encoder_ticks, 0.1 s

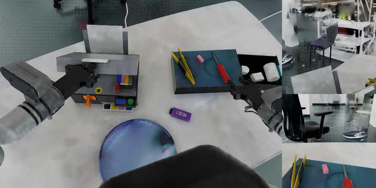R joints -38 79 -116 -114 -61 12 104, 300 -390 117, 87 -6 -48, -5 -100 2, 36. L joints -20 -97 106 100 105 36 -147, 445 29 225, 58 -74 -33, -79 -62 0, 0. Camera 101 10 725, 40 -14 -91, -34 -94 0
1614,2943,724,755,1352,2186,3226,36,1825,947,3249,3181,3238,2455,377,0

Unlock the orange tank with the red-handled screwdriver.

1614,2943,724,755,1352,2186,3226,35,1792,954,3234,3172,3248,2467,347,0
